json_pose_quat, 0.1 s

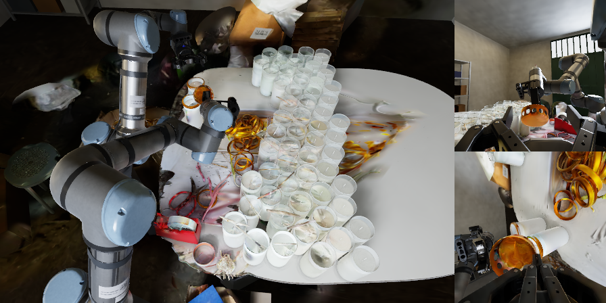R 428 350 236, -15 79 -60, -4 -61 -79, 3. L 395 508 306, 22 -95 24, -97 -23 0, 88. Camera 428 -445 1040, 7 57 -82, 99 -12 0
{"right": {"position": [0.428, 0.350, 0.236], "rotation": [0.441, -0.894, -0.014, 0.078], "gripper": 0.003}, "left": {"position": [0.395, 0.508, 0.306], "rotation": [0.491, 0.482, -0.383, 0.617], "gripper": 0.088}}

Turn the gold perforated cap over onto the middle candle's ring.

{"right": {"position": [0.418, 0.380, 0.288], "rotation": [0.617, -0.778, -0.013, 0.117], "gripper": 0.000}, "left": {"gripper": 0.087}}
